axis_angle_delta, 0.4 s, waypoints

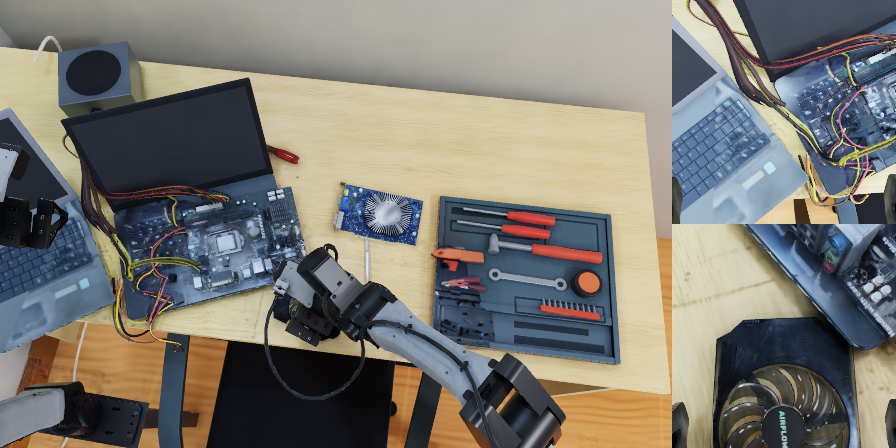R 261 40 50, 13 52 -85, 97 -26 0, 98. L 277 442 303, 47 -1 -88, -3 -100 -1, 98. Camera 57 -52 1030, 35 5 -94, 15 -99 0

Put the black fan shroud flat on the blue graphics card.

right position: 0.1 0.5 -0.2; rotation: 0.76 -0.35 0.55 1.4
